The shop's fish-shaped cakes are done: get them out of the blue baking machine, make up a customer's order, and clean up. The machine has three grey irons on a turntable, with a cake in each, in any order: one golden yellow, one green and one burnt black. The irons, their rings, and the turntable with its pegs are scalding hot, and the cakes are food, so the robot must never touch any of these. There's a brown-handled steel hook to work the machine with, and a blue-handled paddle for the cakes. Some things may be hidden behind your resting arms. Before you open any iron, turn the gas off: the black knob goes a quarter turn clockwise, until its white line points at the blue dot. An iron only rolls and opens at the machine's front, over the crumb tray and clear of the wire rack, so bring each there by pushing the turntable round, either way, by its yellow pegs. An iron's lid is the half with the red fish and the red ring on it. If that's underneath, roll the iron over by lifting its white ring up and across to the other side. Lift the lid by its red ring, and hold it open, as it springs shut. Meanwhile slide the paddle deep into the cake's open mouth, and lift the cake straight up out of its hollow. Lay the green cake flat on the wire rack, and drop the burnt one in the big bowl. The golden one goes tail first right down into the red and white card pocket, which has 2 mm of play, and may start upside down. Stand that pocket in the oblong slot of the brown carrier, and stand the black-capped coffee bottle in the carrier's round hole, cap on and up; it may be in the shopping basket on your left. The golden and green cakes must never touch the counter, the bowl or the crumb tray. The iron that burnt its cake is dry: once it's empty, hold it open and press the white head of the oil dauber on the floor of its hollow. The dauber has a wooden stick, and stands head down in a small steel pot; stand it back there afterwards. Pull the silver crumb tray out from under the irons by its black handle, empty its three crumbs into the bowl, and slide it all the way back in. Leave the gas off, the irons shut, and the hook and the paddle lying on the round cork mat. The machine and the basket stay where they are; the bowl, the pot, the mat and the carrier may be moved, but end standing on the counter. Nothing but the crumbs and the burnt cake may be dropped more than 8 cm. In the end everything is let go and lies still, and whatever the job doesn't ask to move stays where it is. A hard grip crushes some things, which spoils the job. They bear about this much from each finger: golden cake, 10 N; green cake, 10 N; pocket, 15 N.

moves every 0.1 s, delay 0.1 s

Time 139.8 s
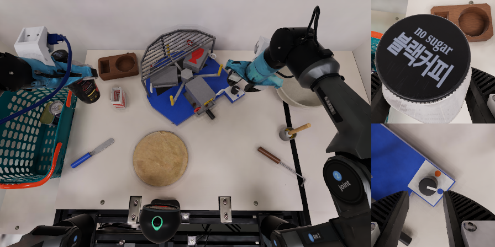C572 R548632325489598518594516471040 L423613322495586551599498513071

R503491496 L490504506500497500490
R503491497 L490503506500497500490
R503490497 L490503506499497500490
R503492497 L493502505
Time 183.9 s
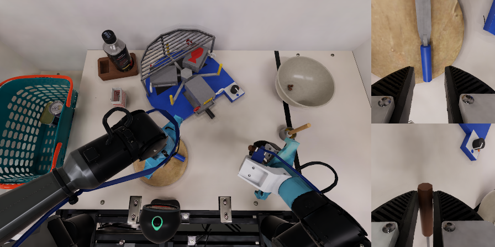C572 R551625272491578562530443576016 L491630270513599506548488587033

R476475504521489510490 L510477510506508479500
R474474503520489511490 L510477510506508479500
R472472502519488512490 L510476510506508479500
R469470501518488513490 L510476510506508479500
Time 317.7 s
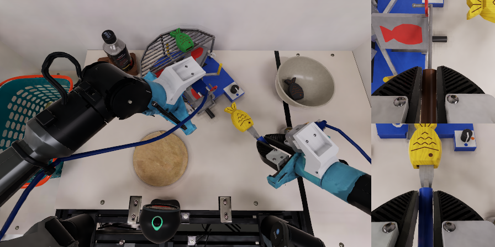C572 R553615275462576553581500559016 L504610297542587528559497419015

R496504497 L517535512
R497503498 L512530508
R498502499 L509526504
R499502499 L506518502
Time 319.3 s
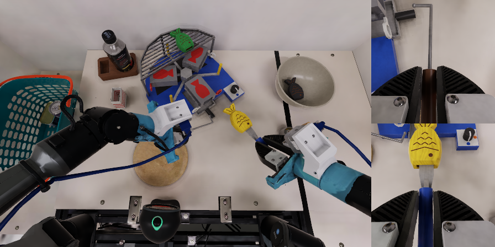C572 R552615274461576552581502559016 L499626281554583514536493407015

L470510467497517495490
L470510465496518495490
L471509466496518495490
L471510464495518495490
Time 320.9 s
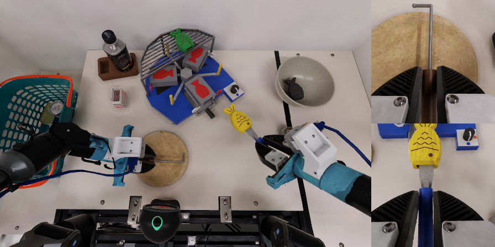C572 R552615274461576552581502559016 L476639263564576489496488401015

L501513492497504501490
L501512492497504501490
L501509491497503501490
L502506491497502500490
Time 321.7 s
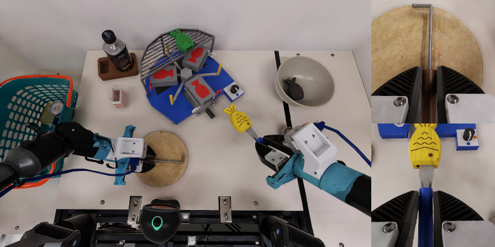C572 R552615274461576552581502559016 L475642262562577488494489401015

L501502494
L501500497
L501500497
L501500497
L500500497
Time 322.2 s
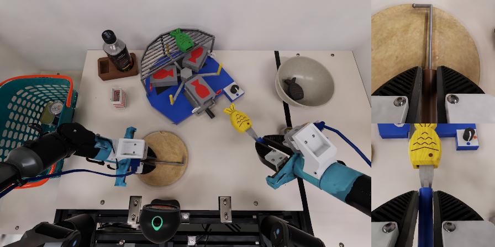C572 R552615274461576552581502559016 L476643261562577486494487401015

L500500498
hold
hold
L499500500500500500518
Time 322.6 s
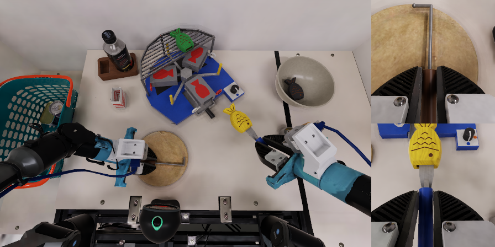C572 R552615274461576552581502559016 L476643261562577485493486401015

L499500500500500500518
L499500500500500500514
L499501502
L499501502
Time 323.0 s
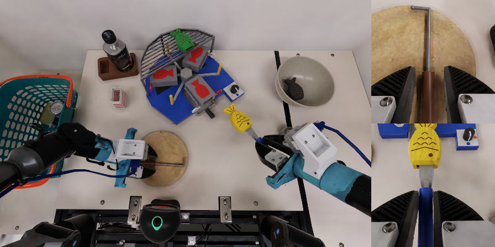C572 R552615274461576552581502559016 L476642260563576484493485401032

L499501502
L499501502
L499481502501498499500
L499461502500496498500
L497459506502489499500
L494466511505482500500
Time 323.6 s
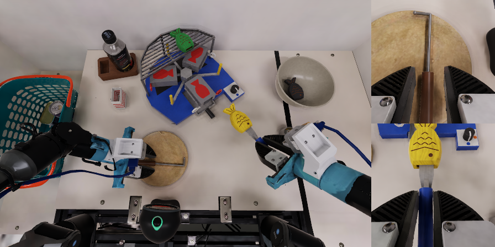C572 R552615274461576552581502559016 L476637261563576486496485401032

L491481515509480503500
L489491517511480505500
L487497519511479505500
L487497520511478504500
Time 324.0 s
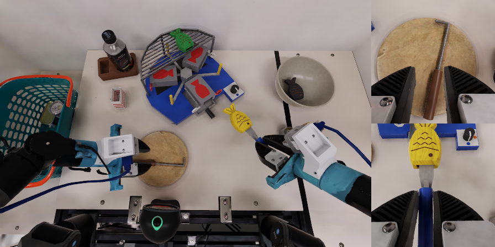C572 R552615274461576552581502559016 L473631265562578506517493402032

L486497520511477502506
L486496521511477501506
L486495522511477500505
L486494524510477500500
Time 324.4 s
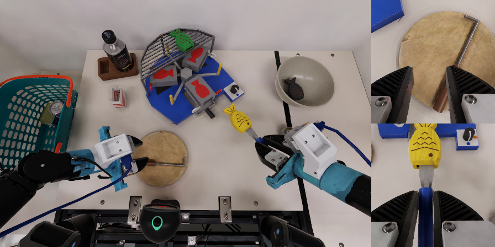C572 R552615274461576552581502559016 L469632270555579527540504409037

L485493525510476499500
L484493525510476498500
L484493524510476496500
L484492525510476494500
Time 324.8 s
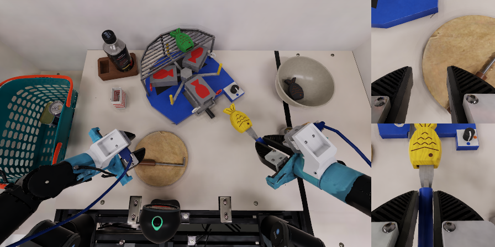C572 R552615274461576552581502559016 L464632276545576546562510423039

L483491525511476493505
L483490526511475492505
L482490526511475491505
L481490527510476490500
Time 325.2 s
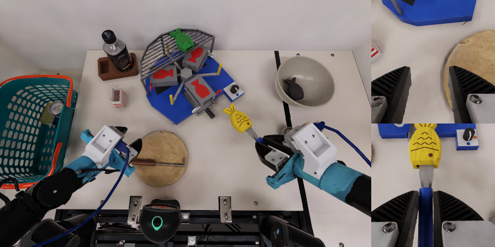C572 R552615274461576552581502559016 L459632283535569564581513442043

L481492527511477490500
L482492526511478491500
L482492526512479491505
L481491527513478491505
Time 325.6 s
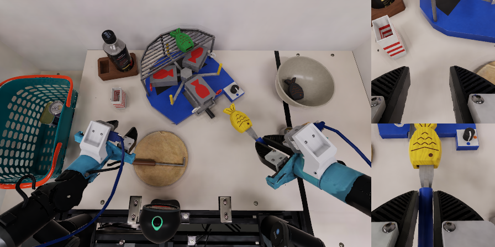C572 R552615274461576552581502559016 L453632290523560577593509466046

L481491525513479491505
L483490523513482493500
L485491519512485494500
L490492513509490495500
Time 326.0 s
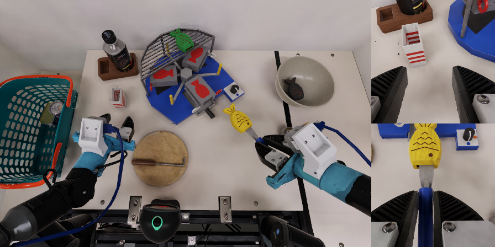C572 R552615274461576552581502559016 L448631297509550586599505487052

L492492511508492496500
L493492510507493497500
L494492510507494497500
L493492510508494497500
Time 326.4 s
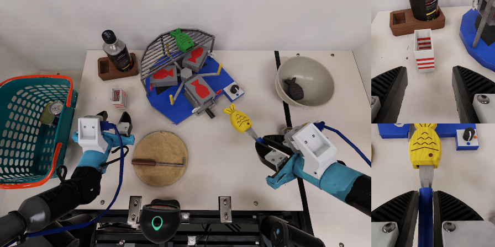C572 R552615274461576552581502559016 L445631300503545589600502496052

L494491510508493497500
L493491510508493497500
L495491508507495498500
L497490507506497498500
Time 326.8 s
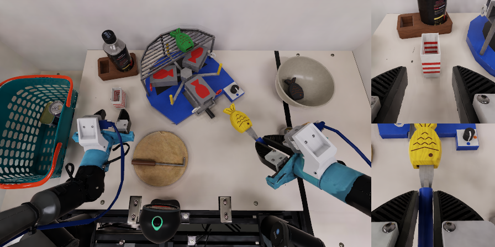C572 R552615274461576552581502559016 L443632302498541591600500502052

L499490506505498498500
L500491505504499499500
L500492504503499499500
L500491504503499499500
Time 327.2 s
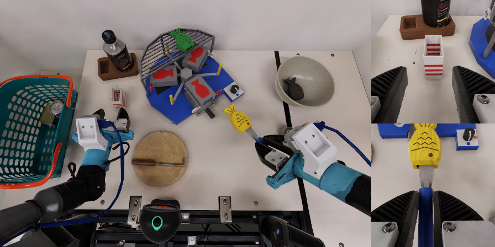C572 R552615274461576552581502559016 L442631303497539592600499504052

L500492504503499499500
L500493503
L500495502
L500497501
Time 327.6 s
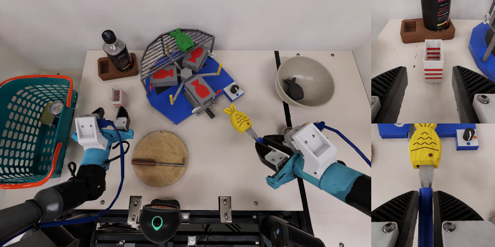C572 R552615274461576552581502559016 L442630304497538593600499504052

hold
hold
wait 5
L501509511
L502515519500499500500
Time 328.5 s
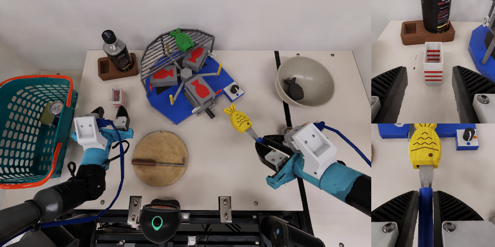C572 R552615274461576552581502559016 L442629304496537593600498504052

L502517520
L503514519
L502512518
L502510517500500501500
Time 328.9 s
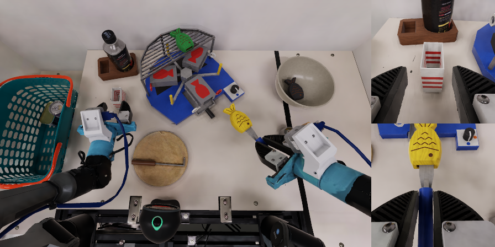C572 R552615274461576552581502559016 L443634310495537593600498506052

L502509512
L501508510
L501507508
L501507508
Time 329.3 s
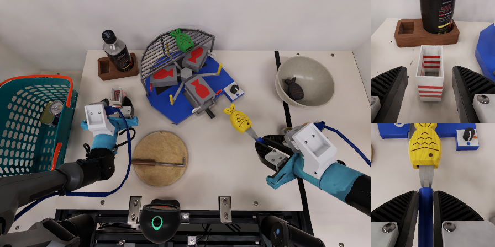C572 R552615274461576552581502559016 L443636315494537593600498507052

L501507508
L501507509
L501507508
L501506505
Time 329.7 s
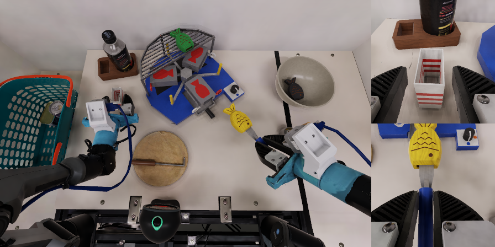C572 R552615274461576552581502559016 L443636318494536593600498508052

L501506502
L501505500499501501495
L501505500499501500495
L501505500499501501490
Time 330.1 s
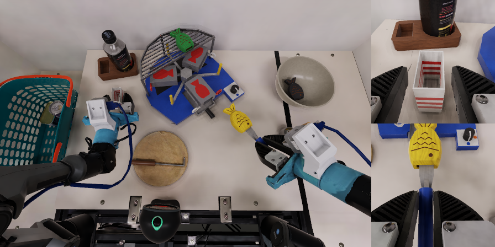C572 R552615274461576552581502559016 L442637318494536593600498507049

L501505500499501501490
L501504500499501501490
L501502500500501500490
L501501500500501500490
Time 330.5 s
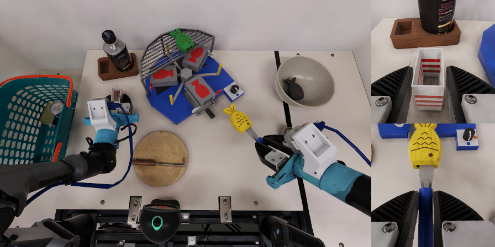C572 R552615274461576552581502559016 L443638318494537593600499507035

L500500500500500500490
L500500500500500500490
L500500500500500500495
L499500500500500500495
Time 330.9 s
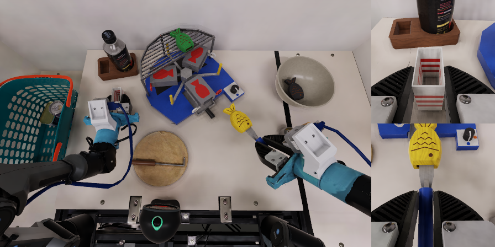C572 R552615274461576552581502559016 L443638319495537593600499506030

L500500500500500500495
L500500500500500500505
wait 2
L501487498501502503500
L502474497501505506500
L505475494503509512500
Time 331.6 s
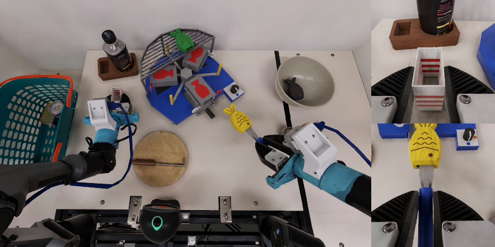C572 R552615274461576552581502559016 L443636319495536593600499505030

L506485491503512517500
L507495489503514520500
L508495489504515520500
L509492490505515520500
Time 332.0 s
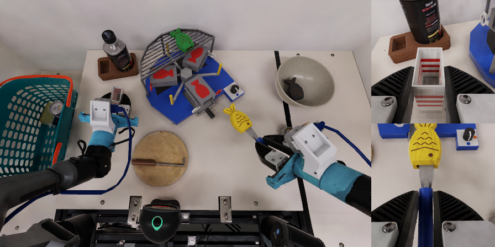C572 R552615274461576552581502559016 L445632316502534594598517492030

L509490491506515520500
L509490491506515520500
L509491491506515520500
L509492490506515519500
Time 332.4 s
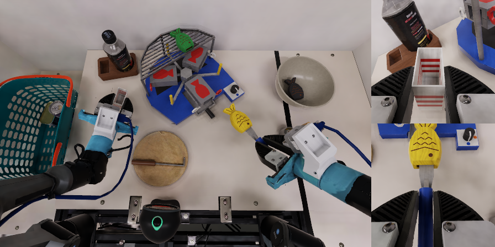C572 R552615274461576552581502559016 L448631314511531595589539477030

L509492490506515519500
L509492490506516520500
L509491490506516520500
R485498497497500501490 L508492490506515519500
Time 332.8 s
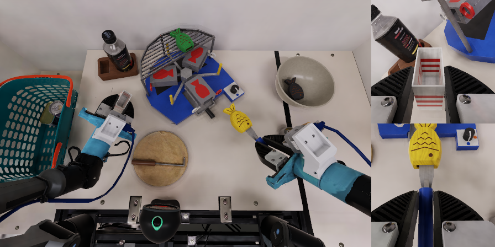C572 R552615274461576552581502559016 L451629311521529593574558465030

R470497495494499502490 L508495490505513518500
R470497495493500502490 L506498491503510514500
R471493497495501501490 L505499491502510514500
R468490498496502501490 L505499490502511515500
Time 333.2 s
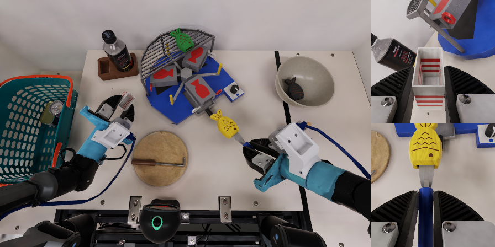C572 R542616271456579544579510561016 L453627310530528591557572460030

R471490499497502501490 L505500491502510513500
R470490500497502502490 L506500490502510514500
R467491500496502502490 L506500490502510515500
R469490501497501502490 L504500491502509514500
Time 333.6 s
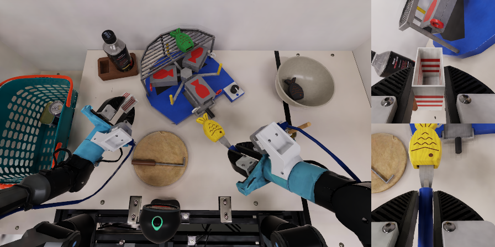C572 R531614268455581538578515560016 L455626308536529588541580457030

R468491500496502502490 L504500491502510514500
R465491500496501502490 L505499491503511515500
R468491501497501502490 L505499492503509513500
R466490500497501503490 L505498492503510514500
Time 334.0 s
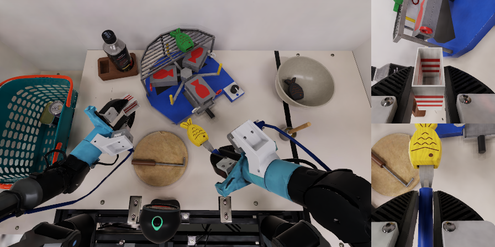C572 R520613266454583530578522559016 L457626305542533585523586455030

R462490500496500504490 L505497493503510515500
R466490501497500503490 L504497494503509513500
R464490500497500503490 L505497494504510514500
R461489499496500504490 L505496494504510515500
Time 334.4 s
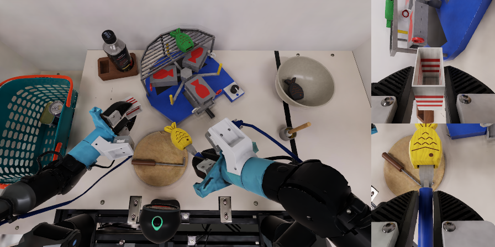C572 R509612263452584523577529557016 L459626303546537581505590456030

R466491500497500503490 L504495495504509513500
R467493505498500503490 L501497498502505509500
R468494509498500503490 L499498499501502504500
R474495510 L498498501
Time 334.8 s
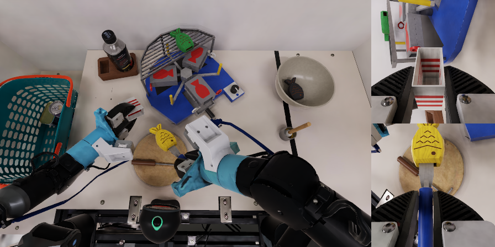C572 R499611262450585518577533555016 L461625301549540577491591459030

R478495513 L498497501
R481496515502501502490 L498496501
R483496517503501502490 L498497501
R487495513503500502490
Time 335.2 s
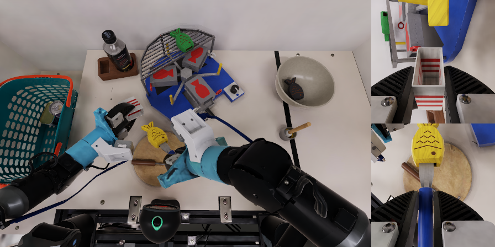C572 R493612265450585516577535554016 L460625301549540577490591460030

R489495512503500503490
R489495512503500502490
R489495512504500502490
R489495513504500502490
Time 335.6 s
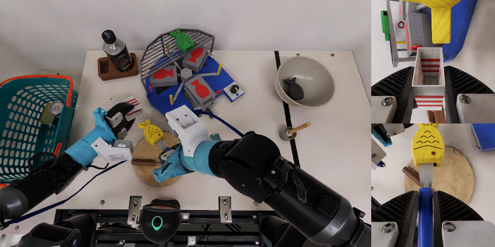C572 R490613267450585515577535554016 L460624301549540577489591460030

R490495513504500502490
R490495513504500502490
R492495511504500502490
R494494509504500502490
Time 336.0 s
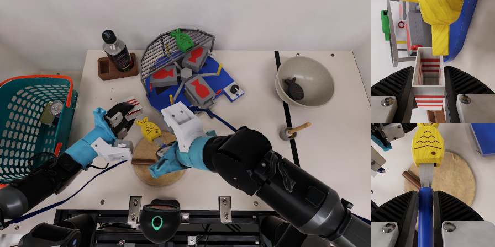C572 R489614269450585515577535554016 L460624301549540577490591460030

R495493508504500502490
R495493508504500502490
R496493507503500502490
R496494507503500502490
R497495506503500502490
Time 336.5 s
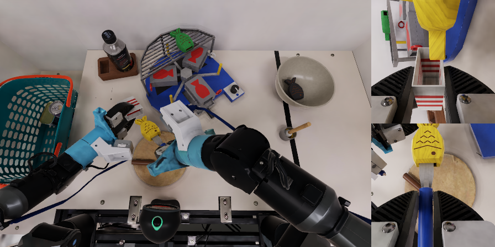C572 R488613270450585516577535554016 L460624301549540577490591460030

R498497504
R499498502
hold
hold
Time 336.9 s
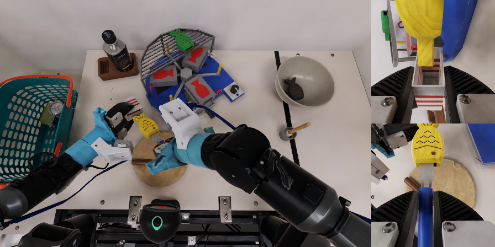C572 R487612271449584518576535555016 L460624301549540577490591460030

hold
R499499500
R498499500500500499490
R496499500
R496500499499501498490
R496503500499500497490
R496505501499500497490
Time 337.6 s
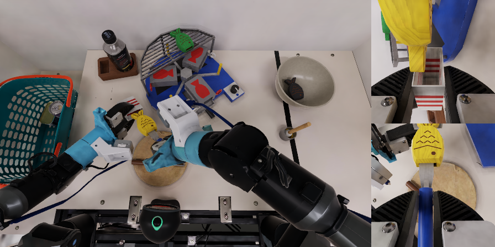C572 R486611273448583519577535554016 L460624301549540577490591460030

R497505501
R497505502
R496505502
R497505502
